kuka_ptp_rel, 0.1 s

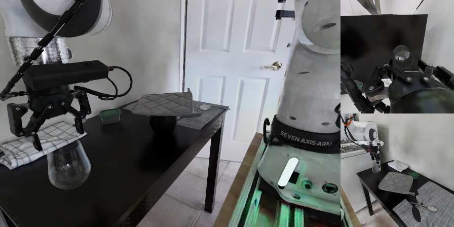R joints -1 16 32 -131 -14 145 43, 449 285 122, 1 1 -100, 2 100 1, 83. Camera 43 452 334, 51 -77 -37, -83 -55 0

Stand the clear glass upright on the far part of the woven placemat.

PTP_REL {A1 -0.06, A2 0.01, A3 0.06, A4 -0.02, A5 -0.04, A6 0.01, A7 0.04}
GRIP(83.0)
